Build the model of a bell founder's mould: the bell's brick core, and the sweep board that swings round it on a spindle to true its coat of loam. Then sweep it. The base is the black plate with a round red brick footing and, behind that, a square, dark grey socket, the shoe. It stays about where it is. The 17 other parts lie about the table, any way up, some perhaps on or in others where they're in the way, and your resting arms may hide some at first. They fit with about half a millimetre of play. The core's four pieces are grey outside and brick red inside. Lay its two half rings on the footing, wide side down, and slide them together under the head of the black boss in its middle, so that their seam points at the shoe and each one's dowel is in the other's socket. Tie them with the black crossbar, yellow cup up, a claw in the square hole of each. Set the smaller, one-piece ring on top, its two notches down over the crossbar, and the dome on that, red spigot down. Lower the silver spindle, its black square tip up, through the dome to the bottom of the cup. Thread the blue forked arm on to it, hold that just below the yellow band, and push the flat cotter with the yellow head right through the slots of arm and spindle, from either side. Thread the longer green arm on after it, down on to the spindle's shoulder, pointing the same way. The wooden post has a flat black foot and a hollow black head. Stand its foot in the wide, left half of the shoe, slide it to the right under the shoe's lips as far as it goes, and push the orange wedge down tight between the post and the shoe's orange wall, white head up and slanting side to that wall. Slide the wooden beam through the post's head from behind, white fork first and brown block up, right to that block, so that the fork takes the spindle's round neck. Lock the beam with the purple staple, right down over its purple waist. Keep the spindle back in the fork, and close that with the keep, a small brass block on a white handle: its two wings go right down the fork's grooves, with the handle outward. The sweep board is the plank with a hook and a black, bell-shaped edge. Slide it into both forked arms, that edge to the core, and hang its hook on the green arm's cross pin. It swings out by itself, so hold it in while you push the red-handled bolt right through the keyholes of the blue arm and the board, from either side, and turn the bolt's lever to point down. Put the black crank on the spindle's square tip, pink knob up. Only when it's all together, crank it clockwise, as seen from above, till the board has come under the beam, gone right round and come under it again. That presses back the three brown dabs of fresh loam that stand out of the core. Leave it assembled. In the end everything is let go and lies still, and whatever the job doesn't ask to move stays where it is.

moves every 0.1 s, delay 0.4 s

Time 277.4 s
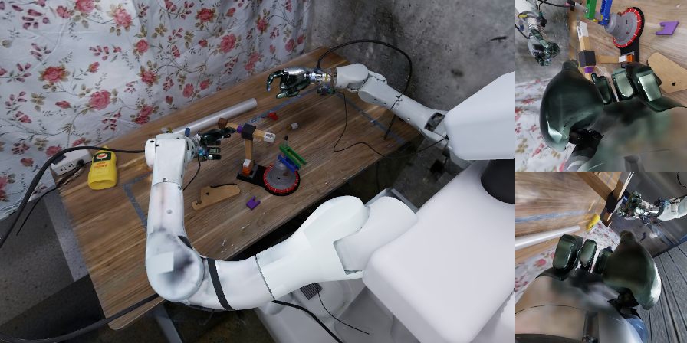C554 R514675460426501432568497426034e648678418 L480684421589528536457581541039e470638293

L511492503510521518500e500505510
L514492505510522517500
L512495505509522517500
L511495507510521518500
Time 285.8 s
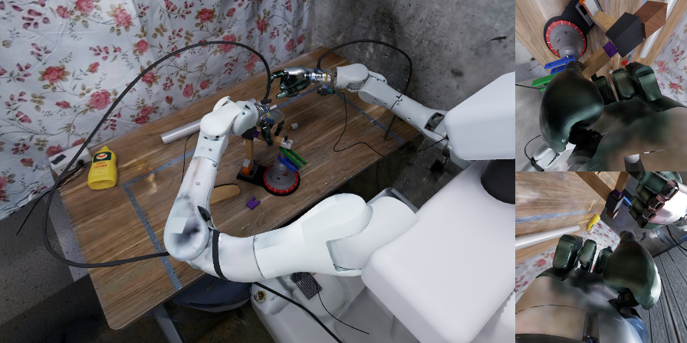C554 R514675460426501432568497426035e648678418 L514696425500600500534500594031e471645312

hold
L499492500
L499484500
L499472501
L499465502
L491470495501499500500
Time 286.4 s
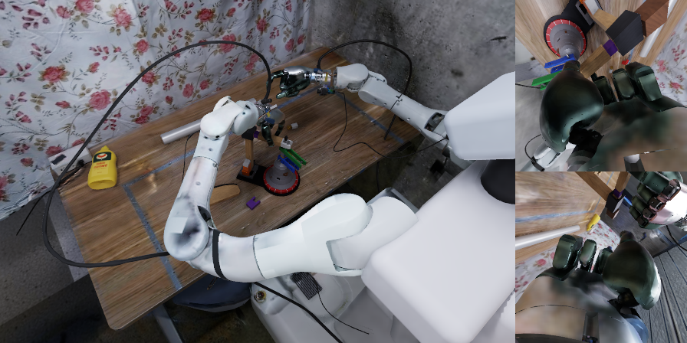C554 R514675460426501432568497426035e648678418 L514696424500600499534501594032e471645312

L483479488502498499500
L475493477501492497500
L473501470501487494500
L471519462501481491514
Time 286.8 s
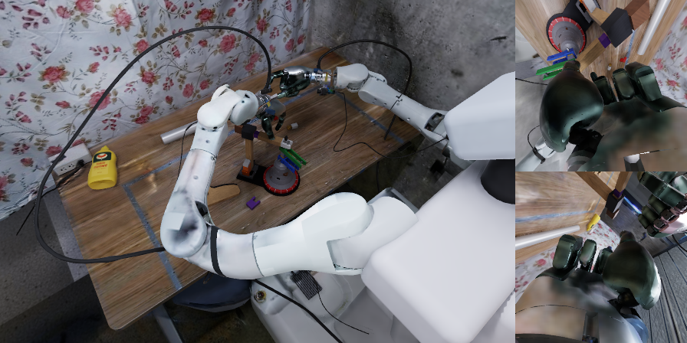C554 R514675460426501432568497426035e648678418 L512683423501600500534500594032e470640308

L470531458501477489514
L475541458500478489508
L480543462499480490500e520489449
L488536471499486492500e518504466
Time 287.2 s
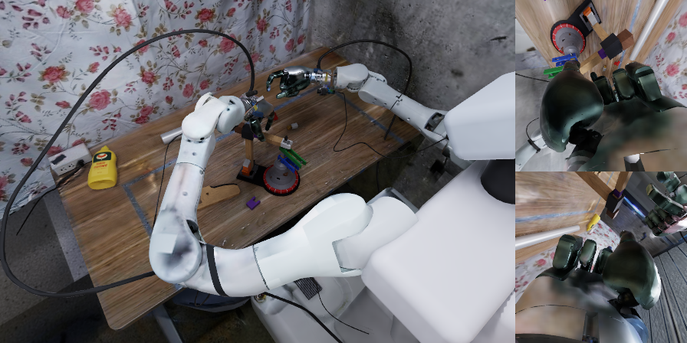C554 R514675460426501432568497426035e648678418 L503682415509600505518494598038e470636294

L494530478499489494500
L494528480499489494500
L494529480499489493500
L492536476500486491500
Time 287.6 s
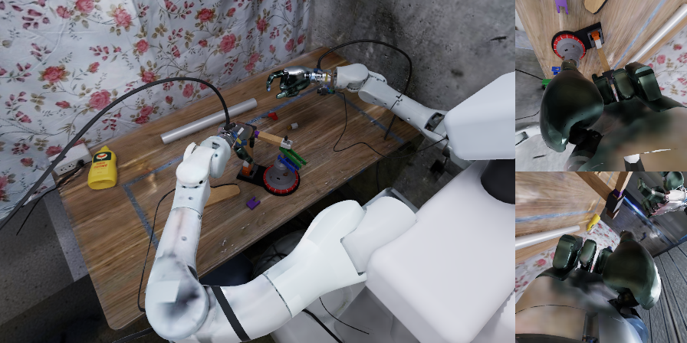C554 R514675460426501432568497426035e648678418 L494693404519598511492490599045e475631274

L489543472500482490500e524522469
L487556466500477487500e536544460
L485566460501472484500
L491571462501471482500
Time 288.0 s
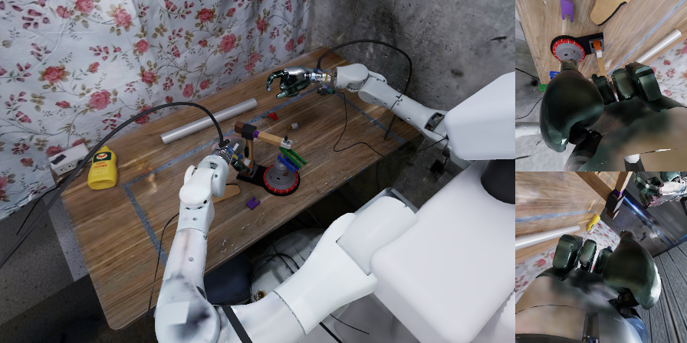C554 R514675460426501432568497426035e648678418 L490701399524596517476489596045e483638264

L498566471501474484500e541541475
L508554483500481489500e531535488
L514540494500488492500
L515521504501495496500
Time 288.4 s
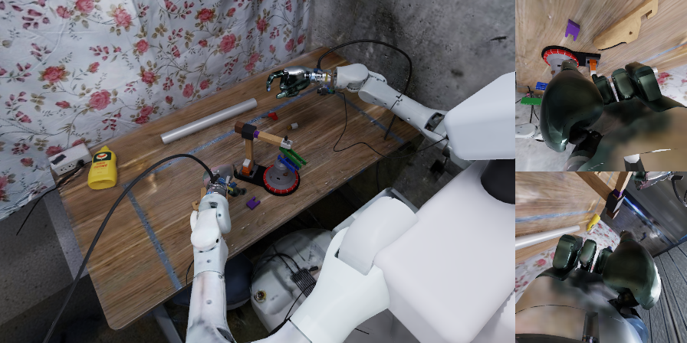C554 R514675460426501432568497426035e648678418 L484719389532590529445492583045e493649255

L512512507
L508505506
L506503505
L503501503
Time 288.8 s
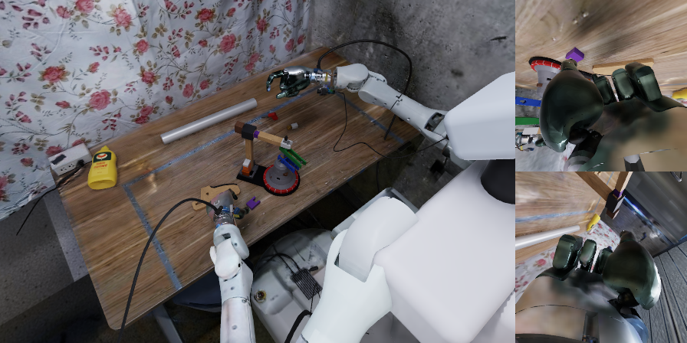C554 R514675460426501432568497426035e648678418 L488736385536586536430499571045e502660251

L502500502
hold
hold
hold
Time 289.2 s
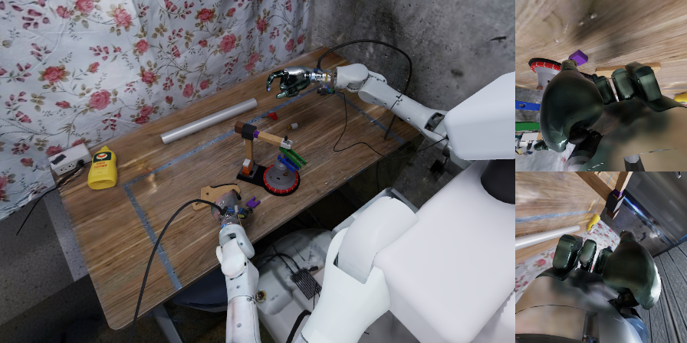C554 R514675460426501432568497426035e648678418 L489738387536586536430499571045e503662252

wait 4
L503507503500499499500
L506514506
L509521508
L510523510
L508519509
L506515508
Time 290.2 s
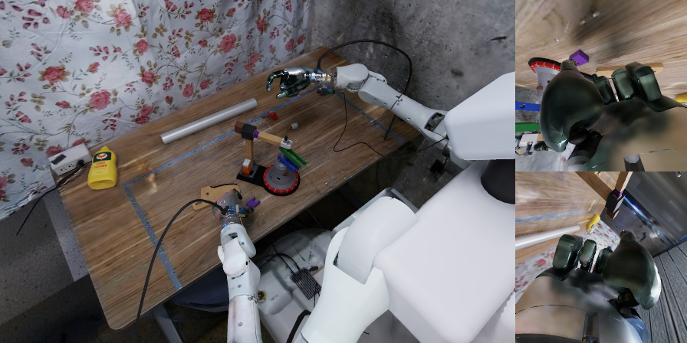C554 R514675460426501432568497426035e648678418 L491741388536586537429500571045e504665254

L503510505
L503508504
L502504502
hold
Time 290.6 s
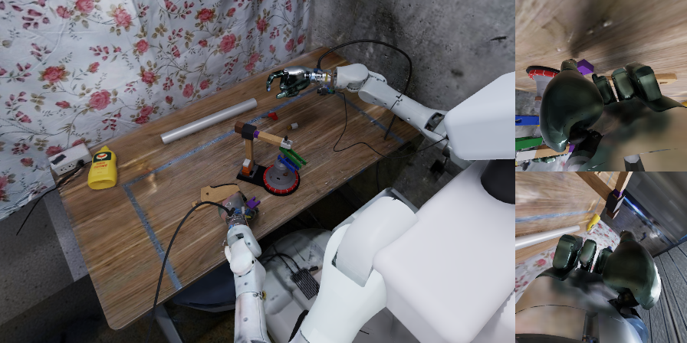C554 R514675460426501432568497426035e648678418 L494747391536586537429500571045e506670257

L500501500500500500460
L500501499500500500460
L499501499500500500477
L500501499500500500477
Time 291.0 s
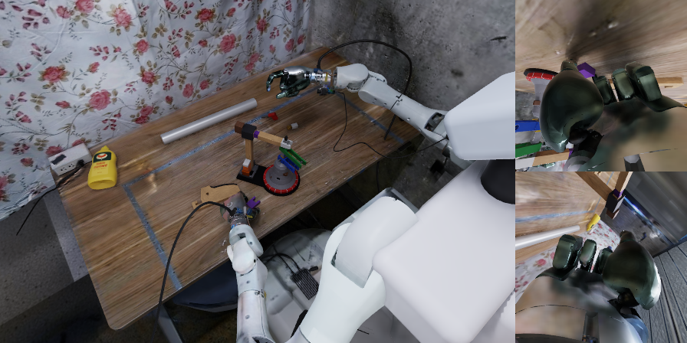C554 R514675460426501432568497426035e648678418 L495749392536586537429500571045e506672258

L500501499499500500477
L500497499
L500493499
L500483500
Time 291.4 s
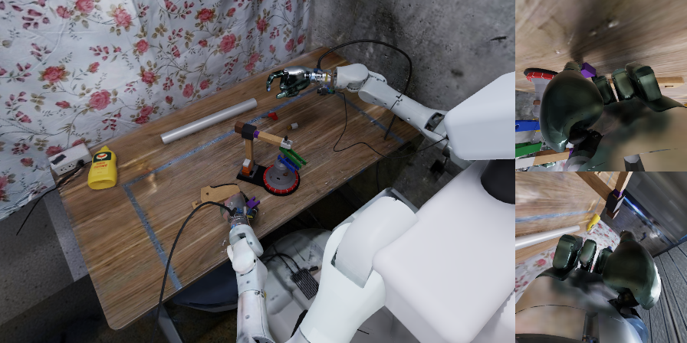C554 R514675460426501432568497426035e648678418 L495749392536585537429499571026e506671258

L500474500
L500471500
L501472500
L502483500
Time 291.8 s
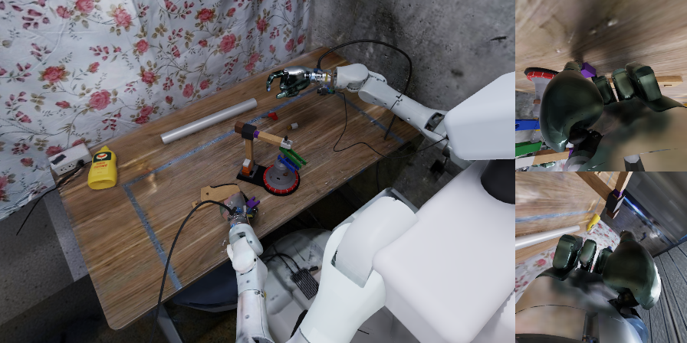C554 R514675460426501432568497426035e648678418 L495747392536586536429501570026e506670257

L501493500
hold
hold
hold
